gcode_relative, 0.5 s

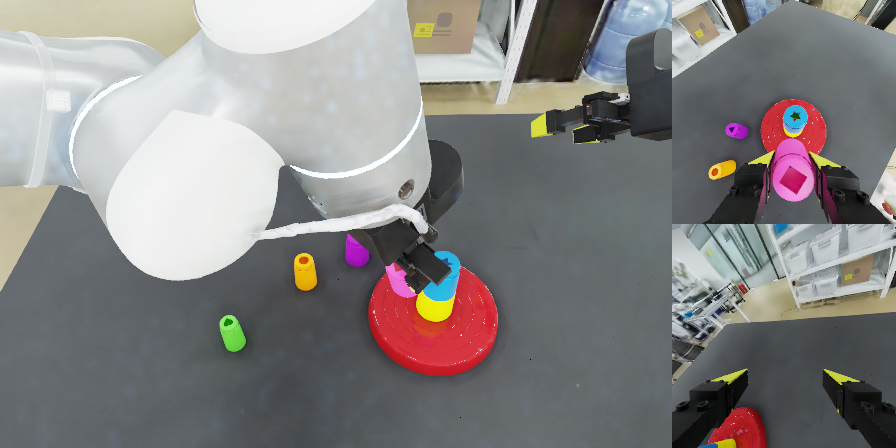R 694 -257 189, 53 53 -66, 34 -85 -40, 85. L 495 -33 160, 21 -25 -95, -77 -64 0, 37. Camera 181 30 592, 66 2 -75, 0 -100 -2

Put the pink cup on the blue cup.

T2 G91 G1 X6.8 Y-10.6 Z1.8 A-0.5 B-0.6 C-0.5 S22.5
